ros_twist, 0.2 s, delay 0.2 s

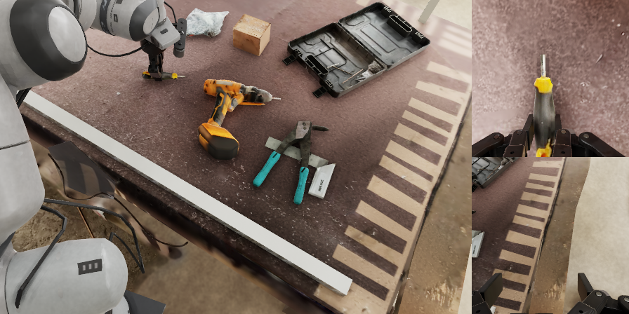R 345 -470 395, 49 -2 -87, -4 -100 1, 88. L 687 406 24, 1 0 -100, -96 -30 -1, 27. Camera -2 0 854, 50 9 -86, 30 -95 7

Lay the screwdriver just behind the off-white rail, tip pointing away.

right_twist: {linear: {x: 0.000, y: 0.000, z: 0.000}, angular: {x: 0.00, y: 0.00, z: 0.00}}
right_gripper: {position: 0.088}
left_twist: {linear: {x: -0.119, y: -0.159, z: 0.172}, angular: {x: 0.01, y: -0.01, z: 0.45}}
left_gripper: {position: 0.000}
